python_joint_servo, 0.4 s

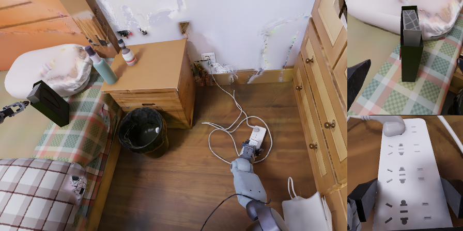R joints -46 68 8 41 54 5 26, 554 -513 20, 62 -49 -61, -62 -78 0, 71. L joints -80 -19 98 -95 -127 37 -41, 647 463 725, 83 17 -53, 20 -98 0, 101. Camera 75 -248 1186, 58 14 -81, -13 -96 -26
right.servo_j([-0.807, 1.182, 0.132, 0.711, 0.943, 0.080, 0.452])
right.gripper.move(0.071)
left.servo_j([-1.401, -0.340, 1.709, -1.662, -2.221, 0.643, -0.717])
left.gripper.move(0.101)

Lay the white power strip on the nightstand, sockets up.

right.gripper.move(0.031)
left.servo_j([-1.463, -0.351, 1.781, -1.667, -2.236, 0.627, -0.705])
